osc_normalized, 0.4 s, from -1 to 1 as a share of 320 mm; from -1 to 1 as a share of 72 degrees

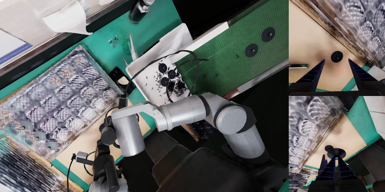R 316 73 158, -19 6 -98, -70 -71 9, 10. L 283 198 73, 30 -11 -95, 66 -69 28, 82. Camera 540 26 753, -32 -21 -93, -54 -76 36

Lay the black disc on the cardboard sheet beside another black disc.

[0.000, 0.000, 0.000, 0.000, 0.000, 0.000, 1.00, 0.017, -0.120, 0.067, -0.151, 0.027, 0.251, -0.58]
